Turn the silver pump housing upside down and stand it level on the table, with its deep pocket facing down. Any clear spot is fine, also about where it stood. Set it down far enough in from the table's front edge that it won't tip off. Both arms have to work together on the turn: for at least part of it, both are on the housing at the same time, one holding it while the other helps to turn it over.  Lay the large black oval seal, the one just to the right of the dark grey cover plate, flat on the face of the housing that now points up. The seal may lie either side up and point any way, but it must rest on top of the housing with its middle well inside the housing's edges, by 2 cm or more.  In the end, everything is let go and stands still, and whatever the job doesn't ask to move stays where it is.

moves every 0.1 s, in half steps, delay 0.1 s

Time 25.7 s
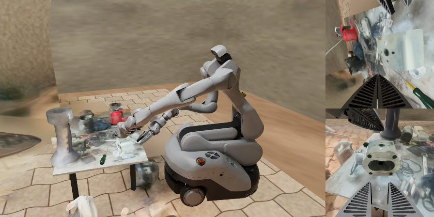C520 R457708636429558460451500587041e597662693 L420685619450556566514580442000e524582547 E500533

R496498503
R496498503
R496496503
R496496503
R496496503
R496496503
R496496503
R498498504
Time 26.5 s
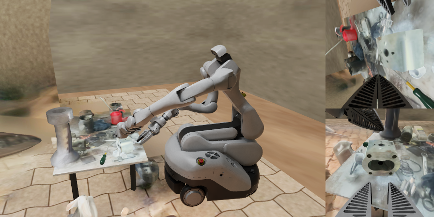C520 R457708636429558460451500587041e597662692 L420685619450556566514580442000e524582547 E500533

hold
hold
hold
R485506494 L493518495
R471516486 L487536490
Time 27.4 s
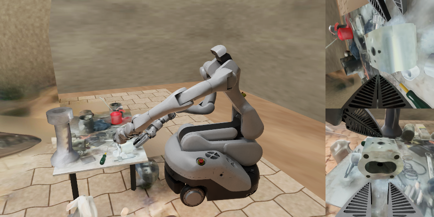C520 R449713632429558460451500587041e591662689 L419695618450556566514581443000e522590552 E500533

R478504485 L525508509
R491498491 L520498500
R497496496 L516488502
R497496496 L516480504
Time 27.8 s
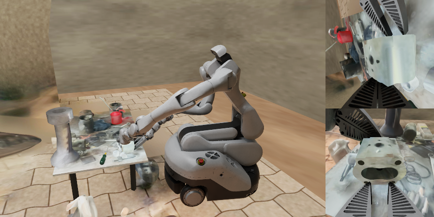C520 R446715631429558460451499587041e587662688 L423696621450556566515581443000e524589549 E500533

R497496496 L519478506
R497496496 L519480506
R495496493 L517482506
R491496493 L515482506e515490474
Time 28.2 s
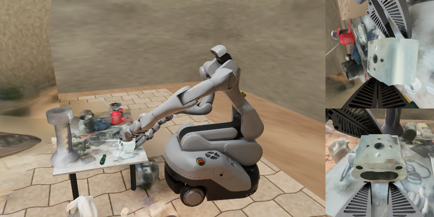C520 R446715631429558460451499587041e586662688 L427693623450556566514581443000e526585544 E500533

R487494488 L514484504e515494478
R484494486 L514490502
R500500500 L500500500 B500500500
R500500500 L500500500
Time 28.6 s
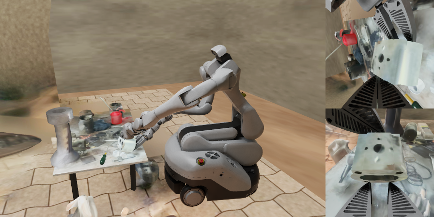C520 R445715630429558460451500587041e586662687 L429689624449555566514581443000e528584541 E500533

R509502505 L504502502
R509502507 L506500501
R505500505
hold
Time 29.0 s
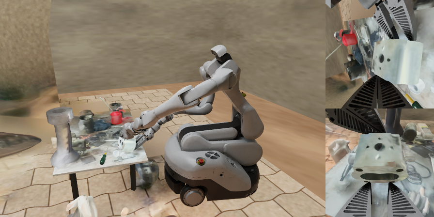C520 R446715631429558460451499587041e587662688 L429689624449556566514581443000e528583541 E500533

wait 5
R500498500 L506498503
R500496500 L511494505
R500494500 L513492508
R498494500 L513492508
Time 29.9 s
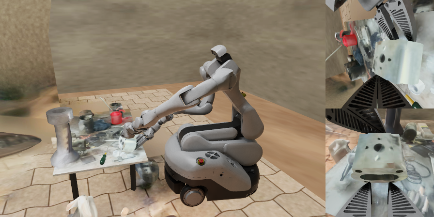C520 R446715631429558460450500587041e587662688 L430688625450556566515581443000e529582540 E500533

R498494498 L513492508
R495494495 L513492508
R493494495 L513492506
R493494495 L508494503
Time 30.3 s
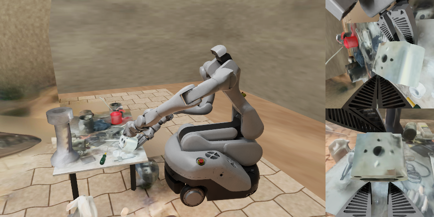C520 R446715631429559460451500587041e587662688 L434687627450556566515581443000e530581538 E500533

R489494493 L498498498
R483494490 L495498495
R480492485 L489498493
R480492485 L483500490
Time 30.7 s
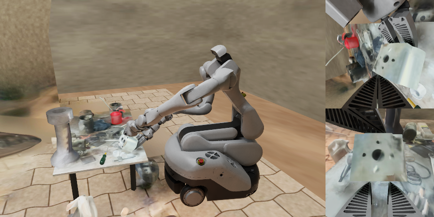C520 R445715631429558460451499587041e586662688 L434686627450556566515581443000e531581537 E500533

R500500500 L500500500
R500500500 L500500500
R508502503 L497502496
R508502503 L493500493
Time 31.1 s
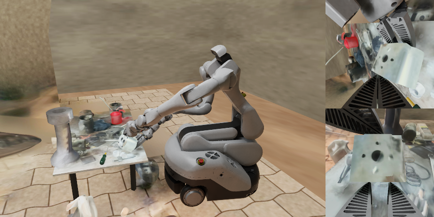C520 R444715631429558460451499587041e585662688 L434686626450556566515580442000e531581537 E500533

R506504501
hold
hold
hold
R501502494500500498512
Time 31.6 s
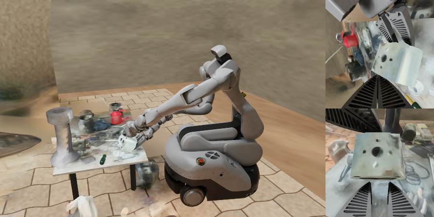C520 R445715631429558460451499587041e586662688 L433686625449556565515580442000e531581537 E500533

R501504490500500498512
R497504488500500498507 L498500502
R493502491
R491500491 L494500497
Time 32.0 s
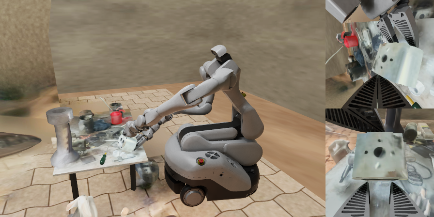C520 R445715630429558460450500587052e586662687 L433686625449556566515580443000e531581537 E500533

R489500491 L491500495
R489500491 L491500493
R500500500 L500500500
R500500500 L500500500
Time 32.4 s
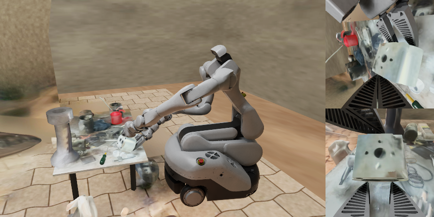C520 R444715629429558460451500587052e584662687 L432686624449556566515580442000e530581538 E500533

hold
hold
hold
hold
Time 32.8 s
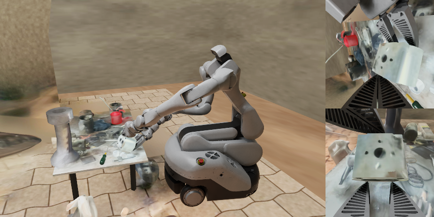C520 R444715629430559460451500587052e584662687 L432686624449556566515581443000e530581538 E500533

hold
hold
R502502502 L504500502
R503502504 L509498505
R503502504 L513498506
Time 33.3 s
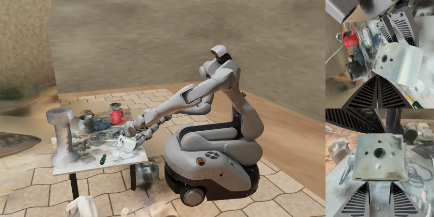C520 R444715629430559460451500587052e584662687 L432686625450556566515581443000e530581538 E500533

R504502502 L510500503
L508500501
L504500497
R498500502 L502500496
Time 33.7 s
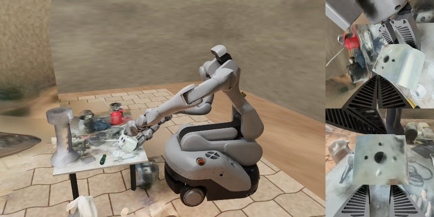C520 R445715630430559460451500587052e585662687 L435686627450556567515581443000e531581537 E500533

L502500496
R496500500 L504500497
R494498499 L501500494
R494496499 L497500492
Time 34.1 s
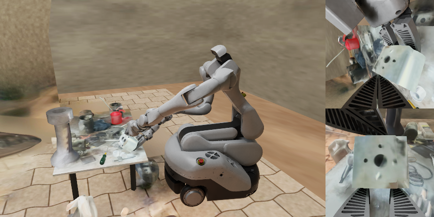C520 R445715630430559460451500587052e585662687 L437686628450556567515581443000e532581536 E500533

R500500500 L500500500500500500500
R500500500
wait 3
R502500498500506500500
R504498497500512500500
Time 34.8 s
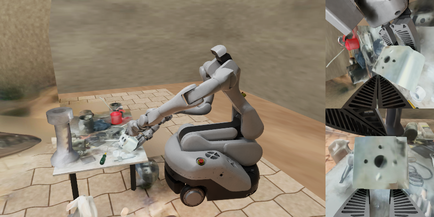C520 R445715630429559461451500587052e585662686 L437686628450556566515581443000e532580536 E500533

R505498493500510500500 L498500500500502500500
R503496492498508500500 L496500502500504500500
R499496492498508500500 L498500502500506500500
R497496490498510500500 L498500504500508500500
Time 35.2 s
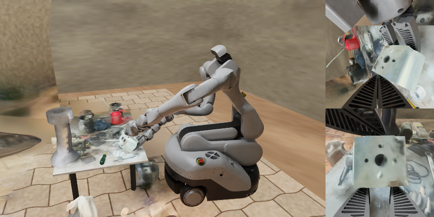C520 R445715630427559466457499591052e588661682 L436686628451556567514581443000e531580537 E500533

R497498490500512500500 L498500504500508500500
R499500492500514498500 L498500504500508500500
R499502492498512498500 L498500502500510500500
R499502492498512500500 L498500502500510500500
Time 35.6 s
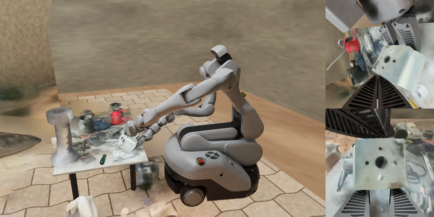C520 R444714629424559472466500594052e589660676 L435686628455556569511581442000e529581539 E500533

R499504492500512500500 L500500502500508500500
R501506492500510498500 L502500502500508500500
R501508494e496502502
R503510494e494506515 L502502500
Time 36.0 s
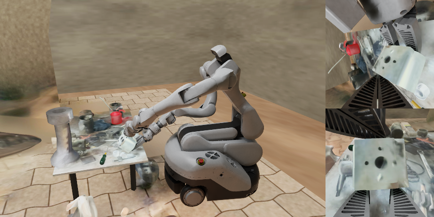C520 R443714628422559478473500596052e590658671 L435686627458556571508581441000e528581542 E500533

R504508500 L510502503
R505506505500498500500 L515502506
R507504505500496500496 L520502504
R509502505500494500500 L518502502
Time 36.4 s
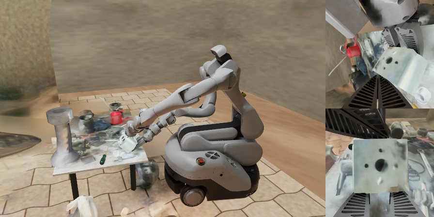C520 R444715628422559478472500596052e589659674 L438686629460556572508581442000e528581541 E500533

R511502507500494500492 L518498502
R511500507500496498495 L516496502
R515500508 L511472489
R519500508e514504520 L506448481500498500500
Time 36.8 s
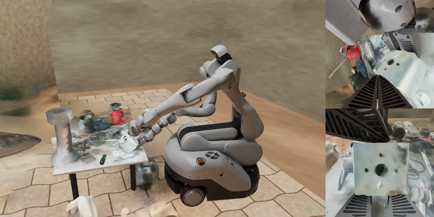C520 R446715629423559475469499595043e591660677 L442685630460556572508581442000e531580538 E500533

R527504509e522504521 L507442459501494492500
R529504510 L517450446504492482500e537476460
R525504507 L514464451504494484500e532486468
R527504507 L519482444504492482500
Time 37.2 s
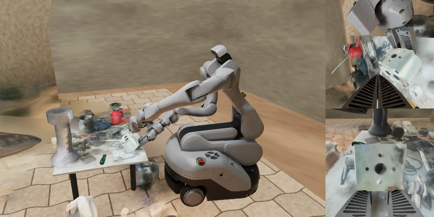C520 R450715630423559475469500595043e594660679 L445676623461558572515581443000e536574532 E500533

R531502510 L526492435503490476500
R525502507 L517490442502492480500
R523500507 L517486444502492480500
R525498507 L524488436503490474500
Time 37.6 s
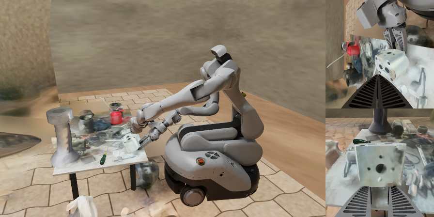C520 R455715632424560475469500595043e599660681 L449675612466562571530578446000e540573529 E500533

R521500507 L517488444504492480500
R521498507 L517488444504492482500e511504489
R523498509 L524490436503490476500
R517498506 L521494446502492480500
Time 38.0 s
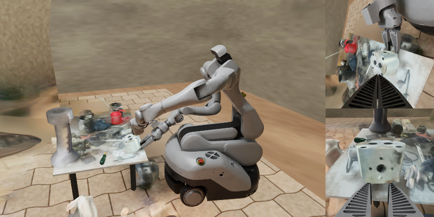C520 R460715633424560475469500595043e603659683 L454673601472565571546574450000e541572527 E500533

R521498507 L518494452502494482522
R527498507 L518490452504494482522
R523502507 L512492467503496488517
R517490506 L503496488500498496525
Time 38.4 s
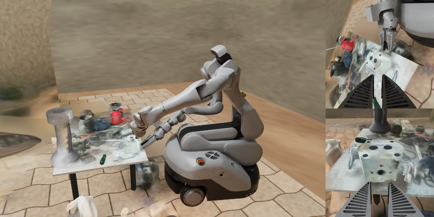C520 R464715634423559475469500595043e608658684 L458672591478567571557568454020e541572527 E500533

R513476506 L500498500500500500523
R515478506 L498496500500500500513
R512490503 L496498498
R510492503 L496496500500500500523
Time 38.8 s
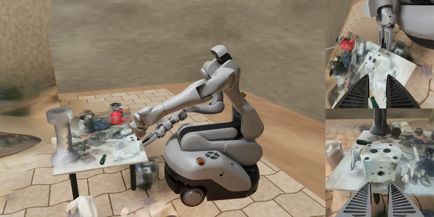C520 R466710635423559475469500595043e610658685 L458672590478567571558567454043e541572527 E500533

R510492503 L498496502500500500523
R508492503 L500496502502500500513e507506495
R508494503 Le507506495
R508492503 L504506498
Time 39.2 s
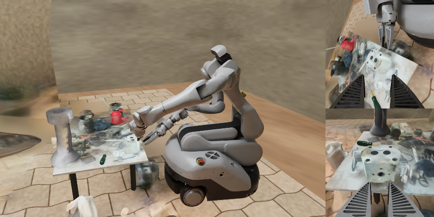C520 R467708635423559475469500595043e611657685 L457671590478567571558568454065e541572527 E500533

R510494503 L504504497
R508494503
R508498503
R506500503
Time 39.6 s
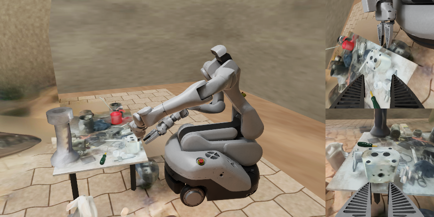C520 R468706636423559475469500595043e611657685 L458671590478567571558568455065e542573527 E500533

R504504502
R504504502
R504504500
R502504500
R502504502
R502504502
R502504502
R502504502
R502504502
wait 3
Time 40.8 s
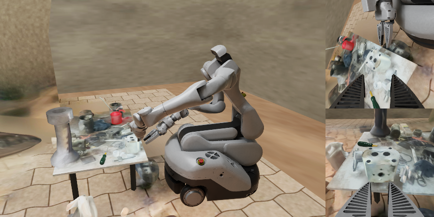C520 R468706636423559475469500595043e611657685 L458671590478567571558568455065e542573527 E500533

hold
R496476520496506500500
R489450539494510497500
R480430552489518495500
R469422561487522492500
R453442553487522494500
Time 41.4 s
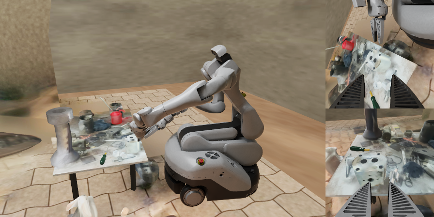C520 R466697645423561480478504597043e609657681 L458671590478567571558568455065e542573527 E500533

R443464541486520496500
R439480535487520494500
R462486518490512497500
R458490513490512497500
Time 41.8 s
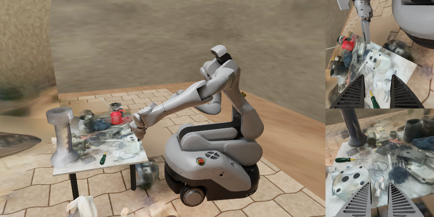C520 R456691655423563486492512599043e597656670 L458671590478567571558568455065e542573527 E500533

R447500526489516495500e437498474
R434496528487518494500e423494473
R454492517492512497500
R454492513492512497500
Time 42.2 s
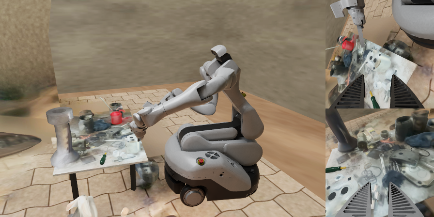C520 R446692662424565490504519598043e586655665 L458671590478567571558568455065e542573527 E500533

R445498526489516495500
R434494530486518496500e424486483
R454490511492510499500e452496500
R453492519494512499500
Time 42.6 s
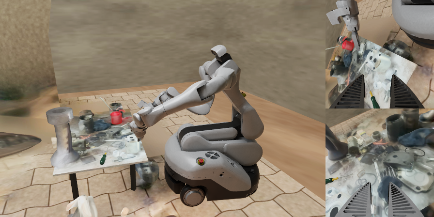C520 R437692667426567494515525596043e574653661 L458671590478567571558568455065e542573527 E500533

R442496531491516495500
R430492532487520494500
R450486510492512499500e449488502
R452488512492512499495e454492511
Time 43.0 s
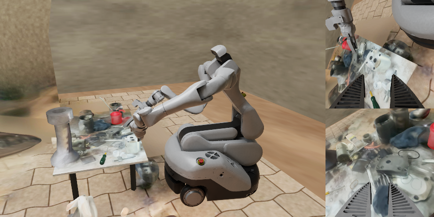C520 R427693673428570498526529592043e562649659 L458671590478567571558568455065e542573527 E500533

R443500537492516497495
R431492538488520497500
R452488514490512499500
R452488512490514499495e452482510
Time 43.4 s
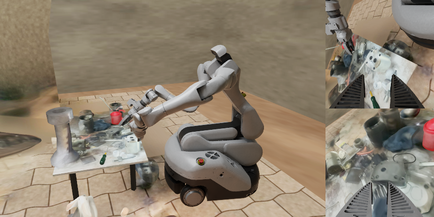C520 R417694680431572502537533587038e551645660 L458671590478567571558568455065e542573527 E500533

R446502532487522494495e440476517
R445500542489522495500
R443498535487524494495
R443504537485528492495
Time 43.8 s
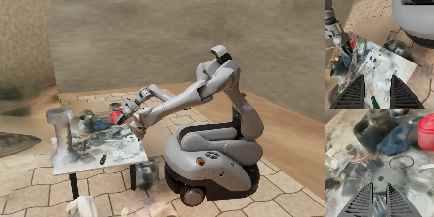C520 R409695687435576506551537578031e541640662 L458671590478567571558568455065e542573527 E500533

R457498519488518497500e456472513
R459498519488520497500e460474517
R463514540487526492500
R468504528488520497500
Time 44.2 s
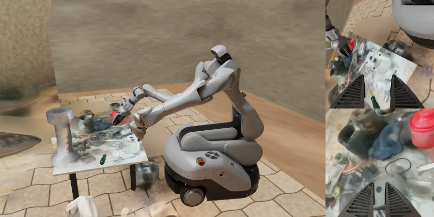C520 R401699694440580509565541565027e531633664 L458671590478567571558568455065e542573527 E500533

R472498519490516499500
R480508520491518495500
R479504522491518495500
R480500518492514497500
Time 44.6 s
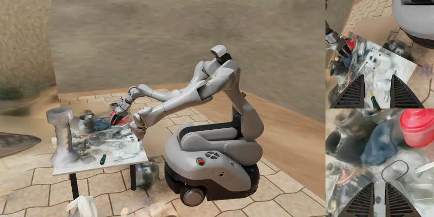C520 R397701699445583511574542553027e524627666 L458671590478567571558568455065e542573527 E500533

R487498510496508500500
R491500509496506500500
R493504511496508500500
R491502511496508500500
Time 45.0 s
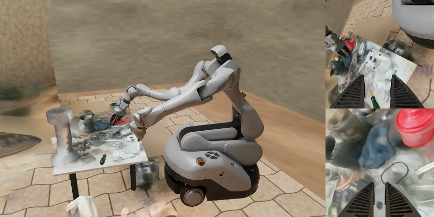C520 R395702701447584511577543547027e520624668 L458671590478567571558568455065e542573527 E500533

R491502509496508498500
R491502511496508498500
R491500511496508500500
R493500509498506500500
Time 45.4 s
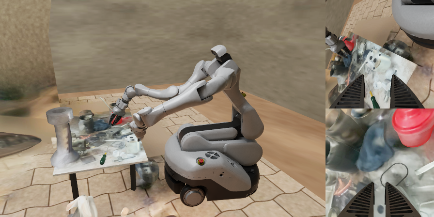C520 R394703703448585512580543542027e518621670 L458671590478567571558568455065e542573527 E500533

R495500505
hold
hold
hold
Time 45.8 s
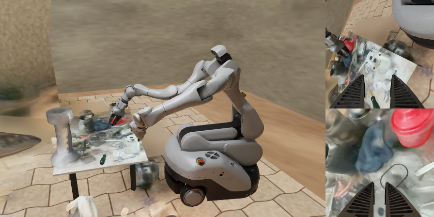C520 R393703703449585512581543540027e517620671 L458671590478567571558568455065e542573527 E500533

hold
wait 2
R494514501502496498500
R488528503505490495500
R483536504507486493500
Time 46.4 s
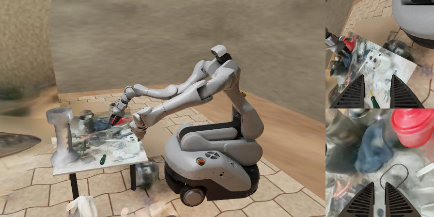C520 R393705703450586512581541542027e516619673 L458671590478567571558568455065e542573527 E500533

R477534505507484493500
R479532508507486495500
R481524510505488495500
R491512507502494496474
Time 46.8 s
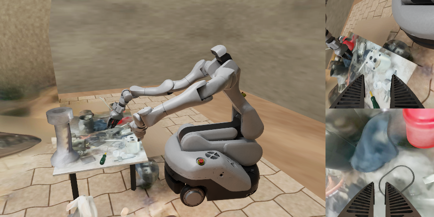C520 R389713704452587511578536552027e509612682 L458671590478567571558568455065e542573527 E500533

R497498506502498498474
R496496502502498500492
R498498500500498500494
R498498502500500500494
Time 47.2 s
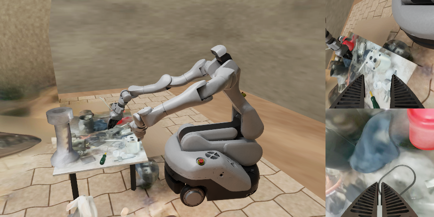C520 R388714704453588511577534554007e506605687 L458671590478567571558568455065e542573527 E500533

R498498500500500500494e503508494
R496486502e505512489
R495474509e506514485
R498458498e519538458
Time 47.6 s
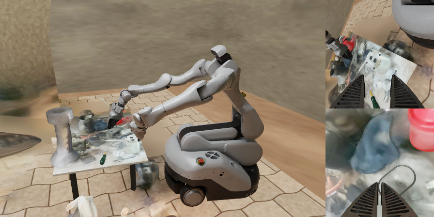C520 R388712704453588510577534554007e506604688 L458671590478567571558568455065e542573527 E500533

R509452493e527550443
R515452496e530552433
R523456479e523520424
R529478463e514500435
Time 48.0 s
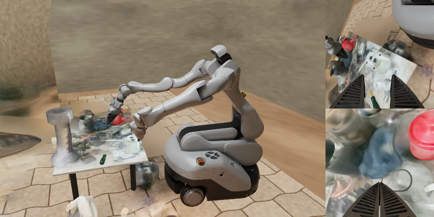C520 R386702706452587512577535553000e508610684 L458671590478567571558568455065e542573527 E500533

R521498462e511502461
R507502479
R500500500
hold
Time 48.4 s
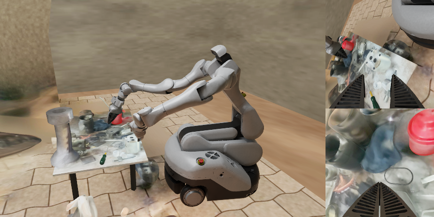C520 R389700702453588511577534554000e510610678 L458671590478567571558568455065e542573527 E500533

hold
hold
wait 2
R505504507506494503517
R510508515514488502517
